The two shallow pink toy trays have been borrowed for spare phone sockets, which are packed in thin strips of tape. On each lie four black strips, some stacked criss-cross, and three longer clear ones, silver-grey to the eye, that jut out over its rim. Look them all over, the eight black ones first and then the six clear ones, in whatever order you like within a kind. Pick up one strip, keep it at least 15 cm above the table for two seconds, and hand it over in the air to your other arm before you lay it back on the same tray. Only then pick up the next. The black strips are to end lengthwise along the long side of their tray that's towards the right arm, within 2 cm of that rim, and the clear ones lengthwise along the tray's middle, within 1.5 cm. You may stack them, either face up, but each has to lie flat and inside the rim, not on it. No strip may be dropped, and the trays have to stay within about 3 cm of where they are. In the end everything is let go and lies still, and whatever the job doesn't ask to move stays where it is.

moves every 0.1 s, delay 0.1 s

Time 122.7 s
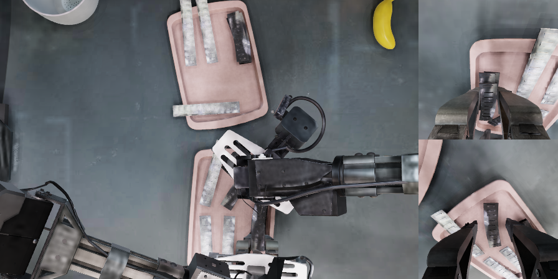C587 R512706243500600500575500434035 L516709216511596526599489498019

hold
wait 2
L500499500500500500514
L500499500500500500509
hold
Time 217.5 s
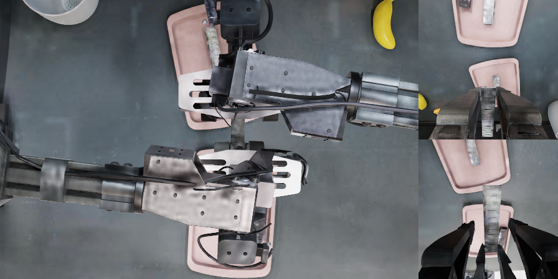C587 R506670270501600500600499500042 L506674254501596527600499498017

R503493572 L494536523497494501500
R509496567 L491543541495490500500
R513496555 L488547554495487500500
R512496529500501501492 L487548557495487499500
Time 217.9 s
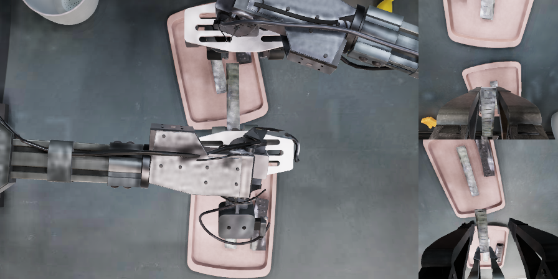C587 R510669292501600500600499498042 L503688265499597522600500506017

R510496512500500501492 L487547555494487499500
R506496503500500501495 L490542539495491500500
R504494500 L492538527496493501500
R502492501 L494532511498497502500
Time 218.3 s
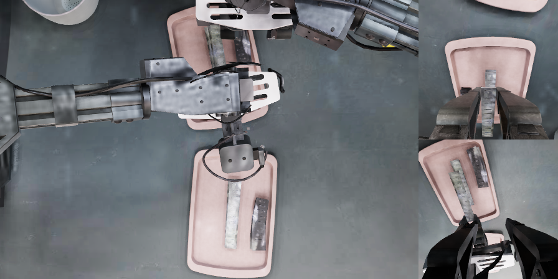C587 R512670295502600499600498498034 L500700282499599517598497519017

R502492501 L496527502
R501492501 L496523499
R501492502 L496521498
R501494502 L496517499
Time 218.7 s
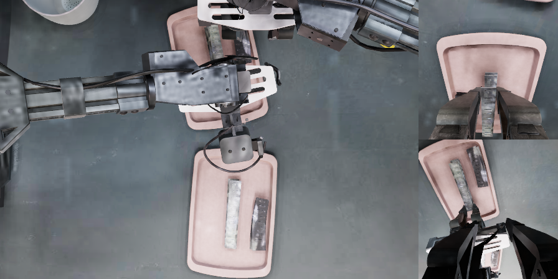C587 R512669295501600499600499498034 L500705283500599516598497520017

R500497501 L495514498
L495512499
L495511499
L496510499
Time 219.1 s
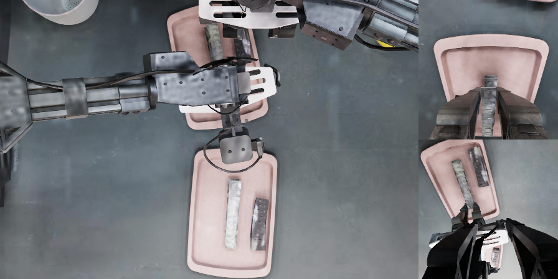C587 R512668295501600499600499498034 L500706283499599516598497519017

L496510499
L496508499
L497505499
L499502499
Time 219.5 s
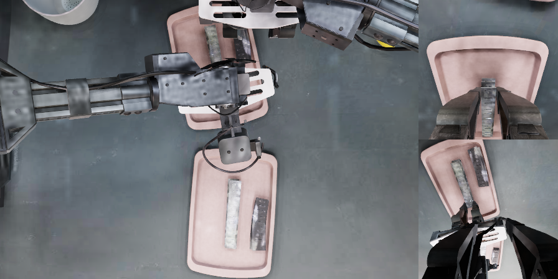C587 R512668295501600499600499498034 L499709282497599516598499520017

hold
hold
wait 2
L500500500500500500514
L500500500500500500509
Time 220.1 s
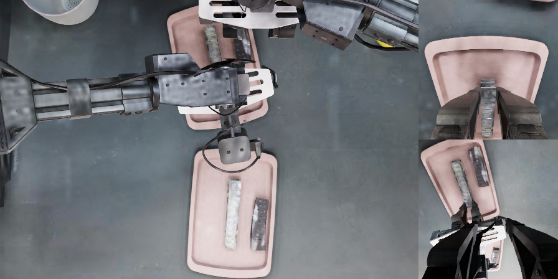C587 R512668295501600499600499498034 L499709282497599516598500520021

hold
hold
hold
hold
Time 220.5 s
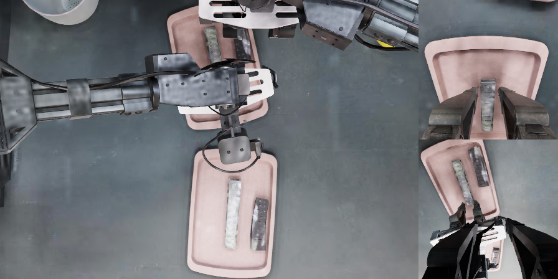C587 R512668295501600499600499498034 L499709282497599516598500520027

hold
L501496499
L501491499
L499483498
L499474497
L491466490501502498500
L483461484502504497500
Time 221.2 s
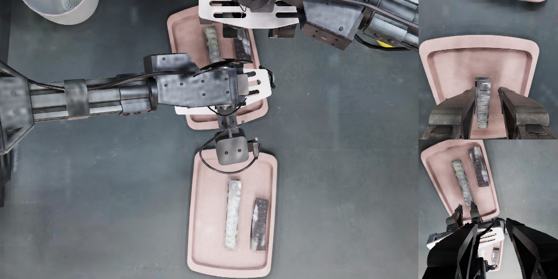C587 R512668295501600499600499498034 L497705281495599516598502520027

L468461476502506498508
L458463471503506499508
L449461469503507499505
L445460466504507499500
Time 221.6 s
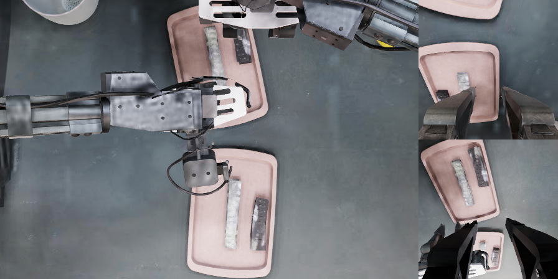C587 R512668295501600499600499498034 L483693272497598519599501513033

L442460465504507499500
L441462465504508500500
L444465468503508500500
L447468470503507500500
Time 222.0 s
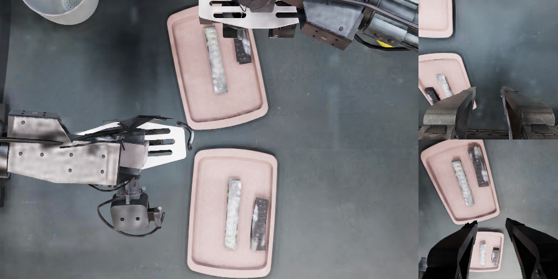C587 R512668295501600499600499498034 L464679259500597523600499504033

L455475476503505500500
L463479480503505501500
L477487489502503501500
L487494494
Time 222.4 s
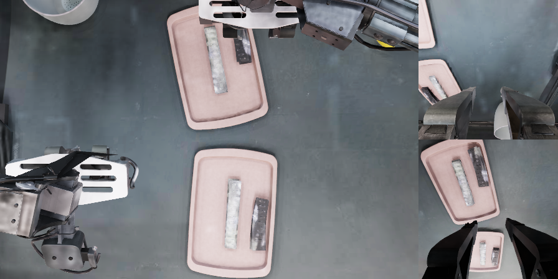C587 R512668295501600499600499498034 L451670252502596526600499498033

L494499499
L497501500
hold
hold
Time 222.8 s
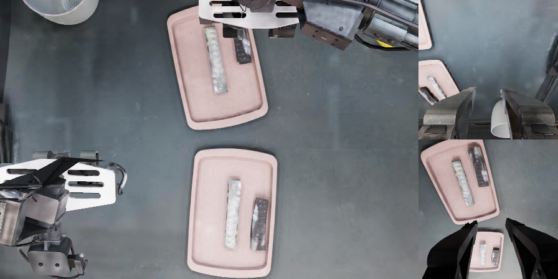C587 R512668295501600499600499498034 L449670251502596526600499498033

hold
hold
hold
hold
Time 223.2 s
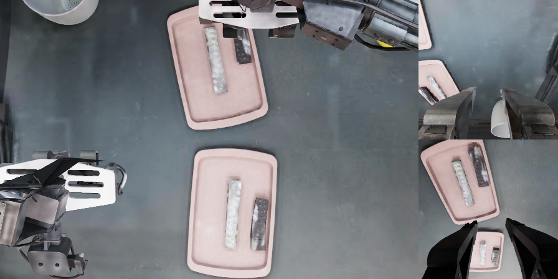C587 R512668295501600499600499498034 L449670251502596527600499498033

hold
hold
hold
hold
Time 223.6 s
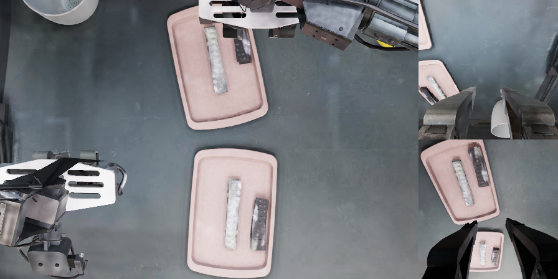C587 R512668295501600499600499498034 L449670251501596527600499498033

hold
hold
hold
hold
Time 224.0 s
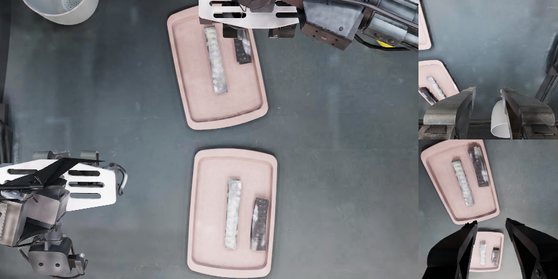C587 R512668295501600499600499498034 L449670251501596527600499498033

done
